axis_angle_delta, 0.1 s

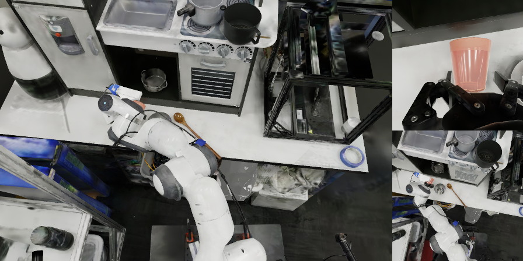R 702 398 29, 38 -14 -92, -33 -94 1, 82. Camera -42 100 1296, 46 0 -89, -1 -100 0

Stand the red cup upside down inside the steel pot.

position: 0.7 0.3 -1.1; rotation: 0.43 0.85 0.30 3.2; gripper: 8.2
